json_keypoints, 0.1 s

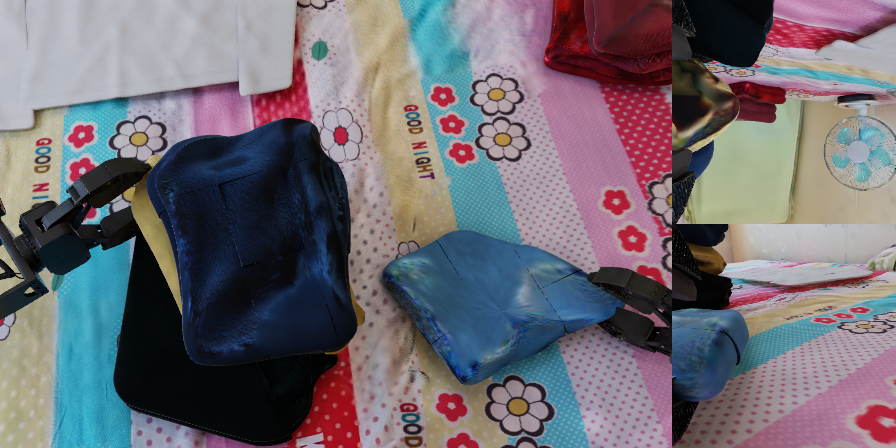R 402 -357 55, 65 68 -33, -23 -24 -94, 52. L 569 204 127, 55 -83 -8, 5 -7 100, 62. Camera 155 2 819, 44 -4 -90, -8 -100 0
{"right": {"points": [323.8, -439.1, 94.7, 410.5, -348.9, 88.3, 393.8, -366.1, 20.7]}, "left": {"points": [503.1, 303.3, 137.2, 571.3, 200.9, 168.0, 567.1, 206.4, 86.2]}}

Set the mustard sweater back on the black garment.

{"right": {"points": [303.4, -458.5, 97.6, 390.1, -368.3, 90.7, 372.8, -385.9, 22.6]}, "left": {"points": [503.1, 303.3, 137.2, 570.3, 202.1, 149.9, 567.9, 205.2, 104.0]}}
